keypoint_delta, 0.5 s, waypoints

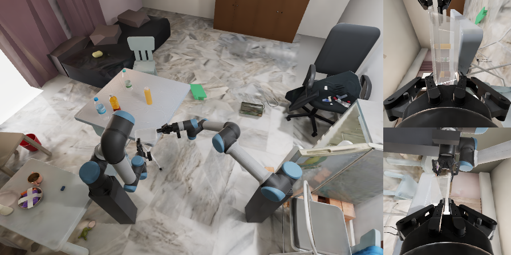R -253 1254 956, -98 8 -19, -6 -99 -12, 9. L -398 1284 871, -20 0 98, 0 100 0, 51. Camera 2066, 0 79 62, 100 0 0

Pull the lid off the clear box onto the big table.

R498477494500504507500522504 L500500500500460500500540500
